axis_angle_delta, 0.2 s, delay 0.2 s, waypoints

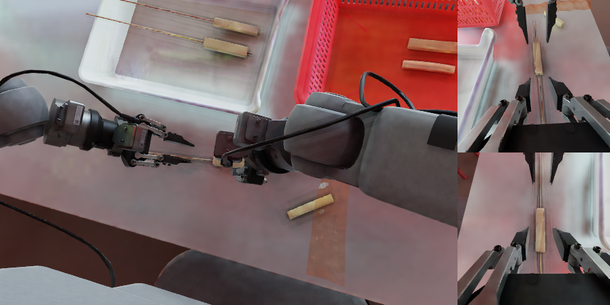R 278 44 55, -5 52 -85, 100 9 0, 39. L 272 138 53, 7 -70 -71, -100 -9 0, 25. Camera 184 -164 845, 13 27 -95, 24 -94 -24

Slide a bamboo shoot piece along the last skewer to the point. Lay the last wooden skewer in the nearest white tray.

right position: 0.0 0.4 -2.2; rotation: 0.68 -0.53 0.50 0.2; gripper: 4.0
left position: 0.0 -0.4 -2.2; rotation: 0.48 -0.71 0.51 0.2; gripper: 2.6
